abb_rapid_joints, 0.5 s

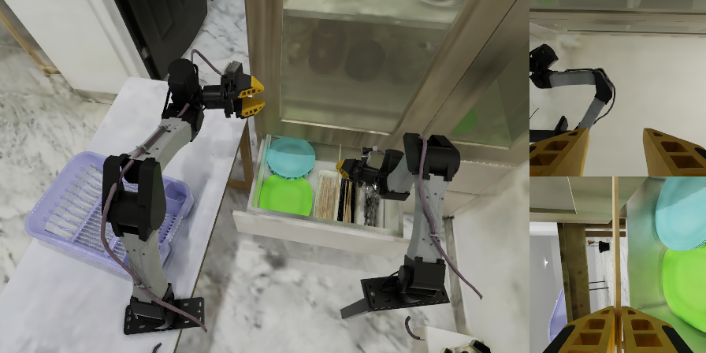R joints -12 152 57 58 -62 53, 439 -250 -98, 56 78 -27, -9 -26 -96, 3. L joints -16 121 94 30 80 -95, 443 20 287, -8 -100 0, 3 0 100, 42. Camera -87 43 860, 47 -2 -88, -9 -100 -2
T_ROB_R: MoveAbsJ [-12.1,151.7,57.4,58.2,-61.6,52.9], vmax, fine, tool0;
T_ROB_R: g_MoveTo 3.0;
T_ROB_L: MoveAbsJ [-15.6,120.6,93.8,29.8,79.7,-94.9], vmax, fine, tool0;
T_ROB_L: g_MoveTo 42.0;

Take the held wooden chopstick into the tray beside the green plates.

T_ROB_R: MoveAbsJ [-13.6,156.8,59.7,59.0,-60.6,50.3], vmax, fine, tool0;
T_ROB_R: g_MoveTo 0.0;
T_ROB_L: MoveAbsJ [-15.7,120.1,93.5,29.8,79.7,-95.0], vmax, fine, tool0;
T_ROB_L: g_MoveTo 42.4;
